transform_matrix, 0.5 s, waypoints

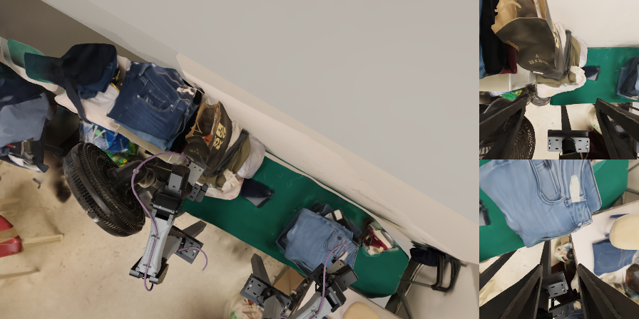R 208 -349 372, 6 -13 -99, -26 -96 11, 44. L 274 275 500, 45 -1 -89, -1 -100 0, 90. Camera 295 92 1698, 11 6 -99, 51 -86 0
right matrix: 0.963 -0.264 0.060 0.208 -0.255 -0.958 -0.128 -0.349 0.091 0.108 -0.990 0.372; gripper: 0.044
left matrix: 0.894 -0.006 0.448 0.274 -0.003 -1.000 -0.006 0.275 0.448 0.004 -0.894 0.500; gripper: 0.090

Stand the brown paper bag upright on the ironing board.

right matrix: 0.961 -0.264 0.086 0.214 -0.251 -0.958 -0.137 -0.351 0.118 0.110 -0.987 0.375; gripper: 0.045
left matrix: 0.894 -0.006 0.448 0.274 -0.003 -1.000 -0.007 0.275 0.448 0.004 -0.894 0.500
